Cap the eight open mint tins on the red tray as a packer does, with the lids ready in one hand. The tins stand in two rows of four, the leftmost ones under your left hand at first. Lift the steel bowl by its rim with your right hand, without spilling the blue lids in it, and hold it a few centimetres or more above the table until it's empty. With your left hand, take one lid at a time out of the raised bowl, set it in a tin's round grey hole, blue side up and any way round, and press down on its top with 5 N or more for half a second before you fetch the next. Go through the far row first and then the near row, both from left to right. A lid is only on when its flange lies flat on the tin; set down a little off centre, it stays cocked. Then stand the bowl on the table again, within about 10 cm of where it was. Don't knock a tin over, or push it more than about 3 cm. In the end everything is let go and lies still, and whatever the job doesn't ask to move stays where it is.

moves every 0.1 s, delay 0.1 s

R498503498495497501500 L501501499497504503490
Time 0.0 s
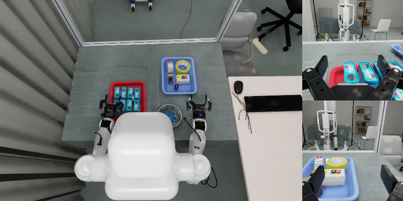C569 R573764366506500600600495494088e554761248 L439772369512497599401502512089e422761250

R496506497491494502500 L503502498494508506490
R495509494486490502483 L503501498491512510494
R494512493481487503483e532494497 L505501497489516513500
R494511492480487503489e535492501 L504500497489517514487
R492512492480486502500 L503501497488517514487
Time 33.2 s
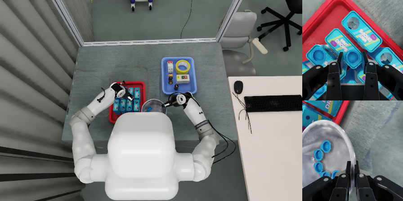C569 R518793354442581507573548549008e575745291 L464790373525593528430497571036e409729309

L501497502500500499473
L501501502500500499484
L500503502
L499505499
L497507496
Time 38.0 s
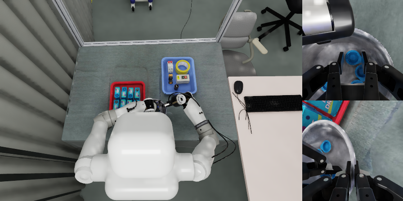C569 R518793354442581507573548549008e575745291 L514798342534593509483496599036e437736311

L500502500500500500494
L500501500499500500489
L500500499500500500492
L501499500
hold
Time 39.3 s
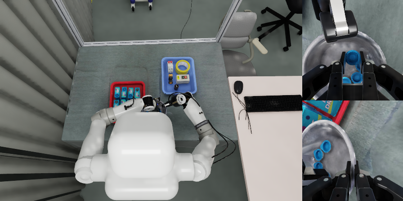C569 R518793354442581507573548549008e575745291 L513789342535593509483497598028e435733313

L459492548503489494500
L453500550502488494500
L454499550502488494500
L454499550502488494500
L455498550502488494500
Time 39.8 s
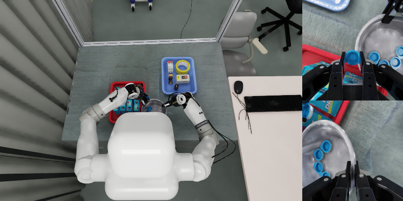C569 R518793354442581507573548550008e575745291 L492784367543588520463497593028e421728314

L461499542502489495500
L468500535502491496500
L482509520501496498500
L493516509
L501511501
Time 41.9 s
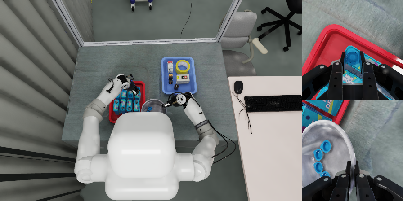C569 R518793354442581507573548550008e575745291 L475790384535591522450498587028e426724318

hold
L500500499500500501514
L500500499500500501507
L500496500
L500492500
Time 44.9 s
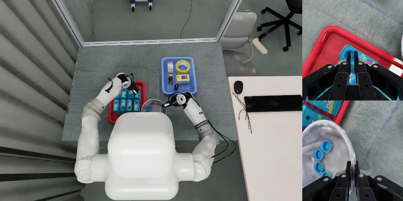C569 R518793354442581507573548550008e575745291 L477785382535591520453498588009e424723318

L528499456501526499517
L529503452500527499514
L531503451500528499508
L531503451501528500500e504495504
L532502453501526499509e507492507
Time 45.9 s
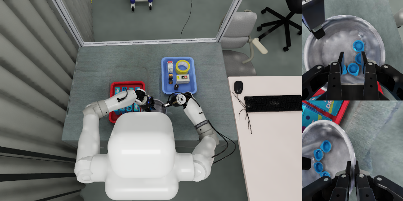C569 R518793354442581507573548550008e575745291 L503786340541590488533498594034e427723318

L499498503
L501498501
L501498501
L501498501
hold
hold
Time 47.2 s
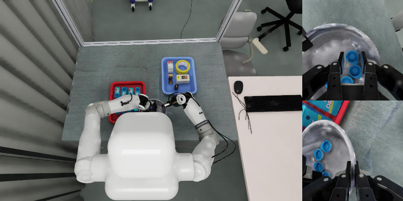C569 R518793354442581507573548550008e575745291 L508793335543590487534497594034e429723319

L499514500
L500510498
L500506499e505491505
L500504499e505487507
L499501501501501501496
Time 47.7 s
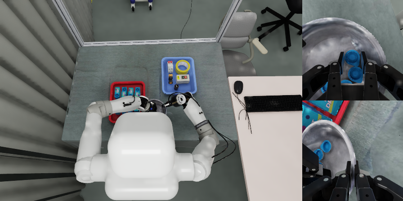C569 R518793354442581507573548550008e575745291 L507798335542590488534497594034e431722320

L500502500
L500501500500500501491
L500500500500500501493e504491505
L500500500500500500495e503491504
L500500501501501500495
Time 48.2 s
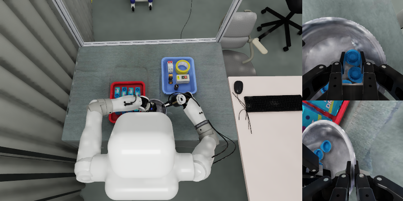C569 R518793354442581507573548550008e575745291 L507799335542590488534497594029e432719321

L500500499500500500495
L500500499499499500505
hold
hold
L500485501
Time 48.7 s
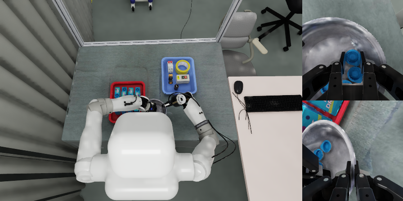C569 R518793354442581507573548550008e575745291 L507799335542590488534497594029e432718322

L500470501
L487462508501496501500
L474462512501492502500
L455477520501485503500
L442492525500481504500e456484493
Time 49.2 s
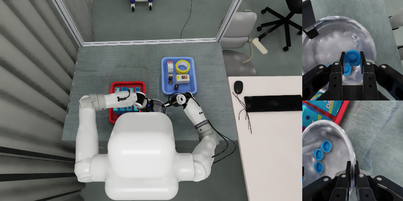C569 R518793354442581507573548550008e575745291 L500785337540591491526498596029e423709323

L435500525499479506500e456487489
L436499525500479506500
L437499523500480505500
L436499523499480505500
L436500523499479506500
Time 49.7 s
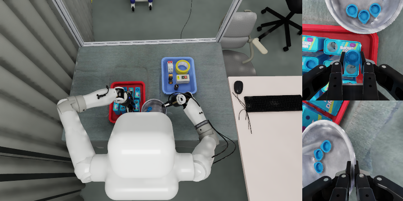C569 R518793354442581507573548550008e575745291 L468783350532595504490499599029e402704317

L436500524500479506500
L447501519500482505500e480501485
L455502516500484504500e486504488
L475511508499491501500
L489518503
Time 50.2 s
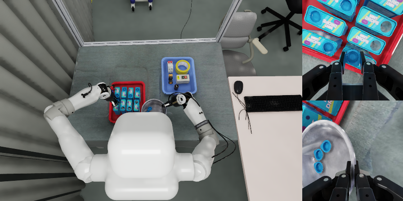C569 R518793354442581507573548550008e575745291 L443784359522597512461497592029e392702310

L499513500
L500505498
hold
hold
L500502499
L500504499
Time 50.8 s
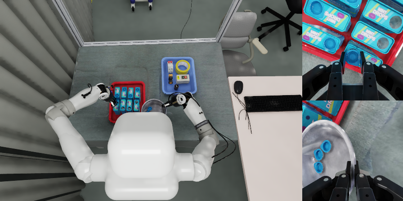C569 R518793354442581507573548550008e575745291 L440788360521597512458498591029e393704310

L500505499
L501505500
L502504501
L503503502
L501502501503500493500
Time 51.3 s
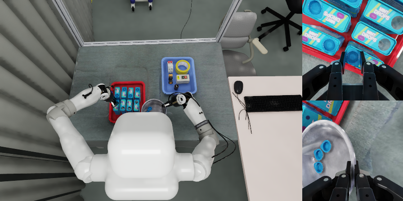C569 R518793354442581507573548550008e575745291 L440790361521597512458498591029e393706310

L500502499507500485500
L495502497504499491500
L496502497
hold
hold
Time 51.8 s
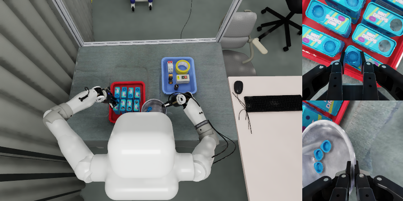C569 R518793354442581507573548550008e575745291 L441790361533593518458497591029e390707306

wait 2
L499500499500500500514
L499500499500500500506
L500496499
L500492500
L502493503500500499473
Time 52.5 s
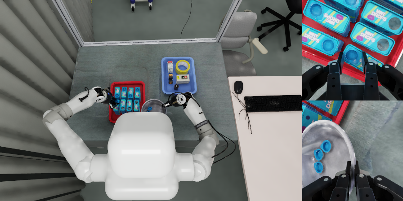C569 R518793354442581507573548550008e575745291 L440790360533593517458498591036e389707306

L503496505501500499474
L503500504501500500484
L502502503
L499505500
L497507498
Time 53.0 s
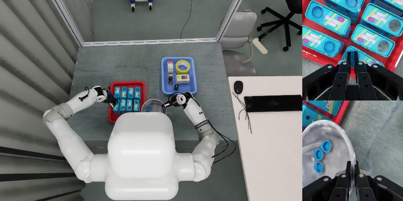C569 R518793354442581507573548550008e575745291 L441790361533593518458498591008e390707307

L497506497
L497505497
L497505497
L497505497
L497505497
L497505497
L497505497
L497505497
L497505497
L497505497
L497505497
L497505497
L497505497
L499501498
L500497500
L504486500499499501507
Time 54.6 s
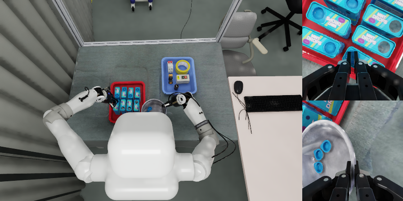C569 R518793354442581507573548550008e575745291 L441790361534592518458497591008e390707307

L508475499500498500507
L526480499501486499505
L542491496501474499500
L554499489500474499513
L556502488499474499513
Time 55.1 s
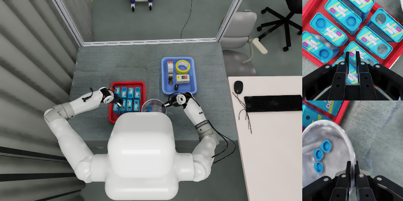C569 R518793354442581507573548550008e575745291 L452784360526593527434497575017e392707308

L558502488499474499508e539530515
L558502488500474499500e547533514
L557503487500474498508
L555503487499476498508
L542501492500483499505
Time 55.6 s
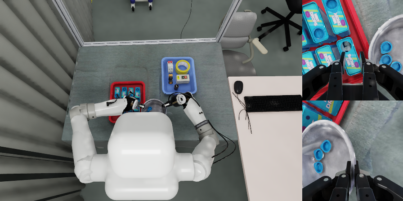C569 R518793354442581507573548550008e575745291 L479785356509593536406496535031e413722314

L532506489497482498500e550562466
L521506489497488498500e534539476
L511505491497494498500e515517488
L503502498
L500499502
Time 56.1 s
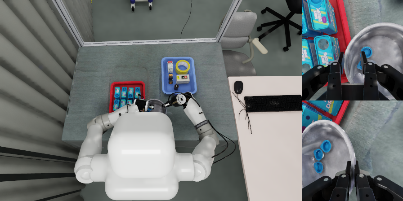C569 R518793354442581507573548550008e575745291 L489786353504593536402497518034e428740306

L500499502
L500498502
L500498502
L500499501
L512503499
L523508497
L524515495
L518520495
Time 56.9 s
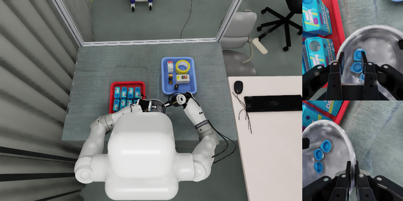C569 R518793354442581507573548550008e575745291 L494788354504593537402497517034e434742305

L509522496e514517482
L503522497e510517480
L501518495
L501511497
L501506499
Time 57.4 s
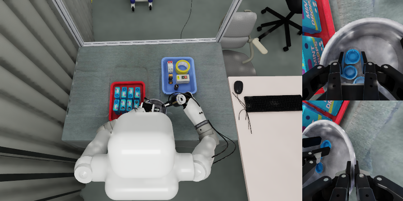C569 R518793354442581507573548550008e575745291 L497797353504593537402497517034e440747299

L500503499e503506492
L500502499500501499496e503506491
L501504497
L500502499500500500491
L500499500500500500493
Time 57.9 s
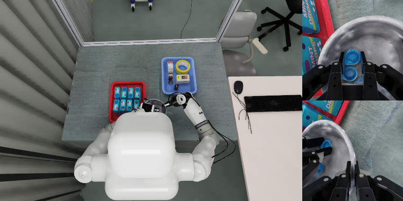C569 R518793354442581507573548550008e575745291 L497799353505593537402498518031e441749297

L500499499500500500494
L500500499500500500494
L500500500500500500494
L500500500500500500504
L500484500
L500469500
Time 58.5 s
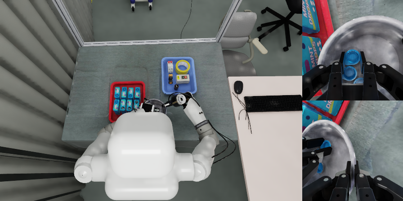C569 R518793354442581507573548550008e575745291 L497799353505593537402498518030e441749297

L485463503499505501500
L468464502497509502500
L447479503495512503500e451489505
L435493502494515504500e442489497
L428500499492516504500
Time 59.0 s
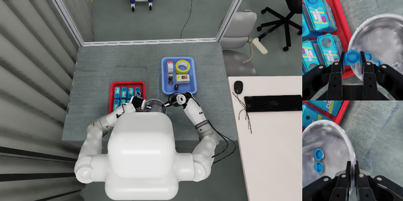C569 R518793354442581507573548550008e575745291 L483784351508596528406498534030e425742302

L428499500493516504500
L438500501494513504500
L448502500494512504500e460473498
L470510501497506502500e474479501
L483516504
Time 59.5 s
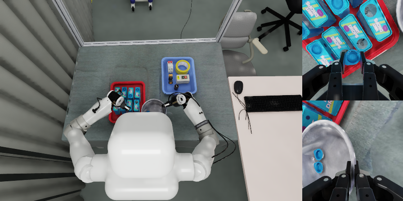C569 R518793354442581507573548550008e575745291 L454785349509599514419499558030e401734299

L496512499
L498504498
hold
hold
L499503500
L499504500
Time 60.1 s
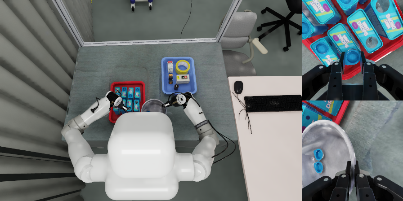C569 R518793354442581507573548550008e575745291 L451788350508599514419498558030e399732299

L499505499
L500505499e497493504
L502504501e498491507
L500500505
L501500503507500495500
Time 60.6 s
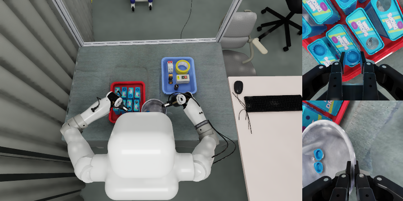C569 R518793354442581507573548550008e575745291 L452790350508599513419498559030e399731300

L501502500514500490500
L496503496508499495500
L496503495
hold
hold
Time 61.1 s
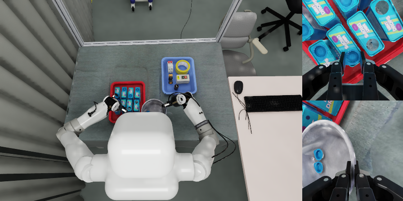C569 R518793354442581507573548550008e575745291 L452791350515595526419497558030e394732294

hold
L500500500500500500514
L500500500500500500505
L500496500
L500492500
L501494503500500499474
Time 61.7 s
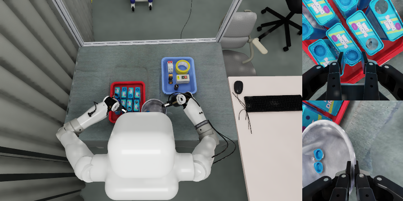C569 R518793354442581507573548550008e575745291 L452790350515596525419497558036e394732294

L502498505500500499474
L502502503500500500485
L502504501
L500506499
L498508497
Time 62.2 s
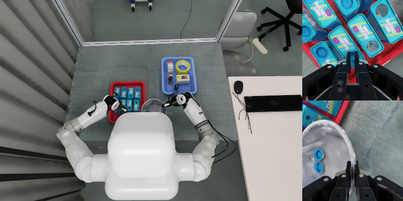C569 R518793354442581507573548550008e575745291 L452790351516595525418498558009e394732295

L498505497
L498505497
L498505497
L498505497
L498505497
L498504497
L498504497
L498505497
L498505497
L498505497
L498504497
L498504497
L500501498
L501497500
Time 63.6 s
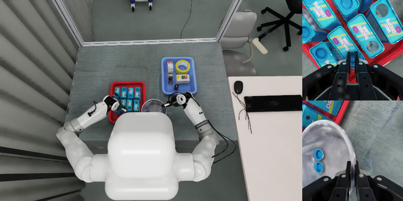C569 R518793354442581507573548550008e575745291 L452790351516595526419498558009e394732294

L505486499499501501505
L509475499500503500505
L519482499500515501500
L526493498500525502500
L531500496500527502511
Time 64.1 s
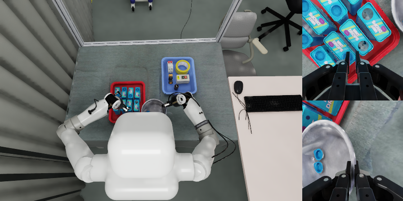C569 R518793354442581507573548550008e575745291 L457784350517596522428497570013e396730299

L533501496500528503511
L534501495499528503506
L535501496499528503500
L534501496500528503512
L535501495500528502512e529488522
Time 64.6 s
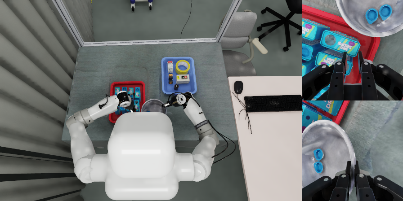C569 R518793354442581507573548550008e575745291 L472785347521597511468496595023e406728307

L533501495499527502507e529487521
L530500497500525503500
L523500498500518502500
L516500499500512501500
L507500500500505501500
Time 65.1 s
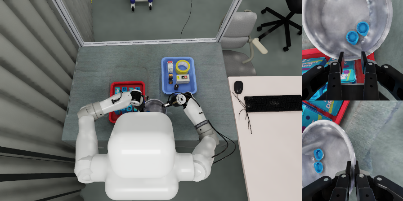C569 R518793354442581507573548550008e575745291 L487786344519598500514497599034e420724316

L503499500e502492505
Le499493504
L499499502
hold
hold
